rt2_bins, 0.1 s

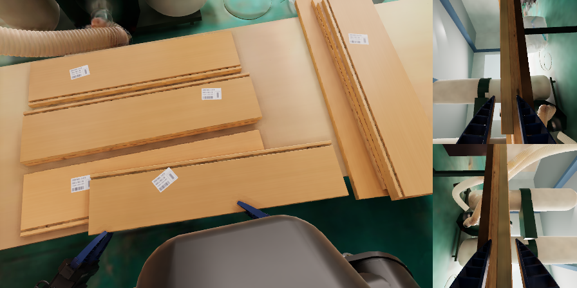R 196 -100 26, 72 69 -1, 0 1 100, 36. L 192 261 28, 72 -70 -1, -1 0 -100, 33. Camera 134 -17 705, 34 -7 -94, -20 -98 0

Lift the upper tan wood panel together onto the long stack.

0 131 130 128 128 128 126 167 134 129 128 128 128 126 169
